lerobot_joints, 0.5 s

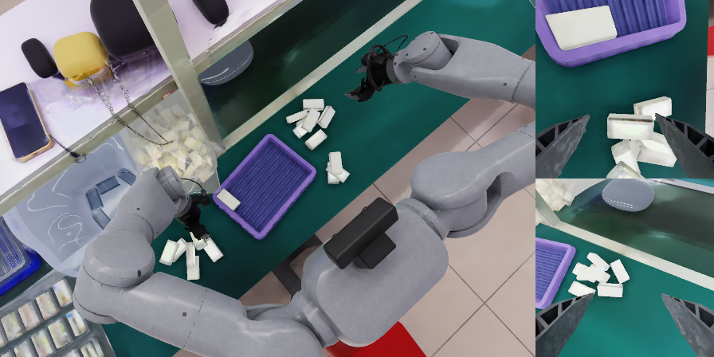R joints -43 17 15 -114 77 26 15, 347 -393 191, 49 22 -84, 39 -92 -1, 82. L joints -12 -62 62 -86 -52 16 -50, 327 214 58, -32 -1 -95, -94 14 32, 81. Camera 120 124 1089, 18 -15 -97, -64 -77 0
{"right_j1.pos": -43.5, "right_j2.pos": 17.2, "right_j3.pos": 14.8, "right_j4.pos": -113.6, "right_j5.pos": 77.1, "right_j6.pos": 26.3, "right_j7.pos": 15.2, "right_grip.pos": 99, "left_j1.pos": -12.0, "left_j2.pos": -62.5, "left_j3.pos": 61.9, "left_j4.pos": -86.0, "left_j5.pos": -52.4, "left_j6.pos": 15.8, "left_j7.pos": -50.4, "left_grip.pos": 98}

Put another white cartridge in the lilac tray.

{"right_j1.pos": -43.5, "right_j2.pos": 17.2, "right_j3.pos": 14.8, "right_j4.pos": -113.6, "right_j5.pos": 77.1, "right_j6.pos": 26.3, "right_j7.pos": 15.2, "right_grip.pos": 99, "left_j1.pos": -11.1, "left_j2.pos": -62.1, "left_j3.pos": 62.7, "left_j4.pos": -82.9, "left_j5.pos": -48.8, "left_j6.pos": 13.5, "left_j7.pos": -56.0, "left_grip.pos": 100}
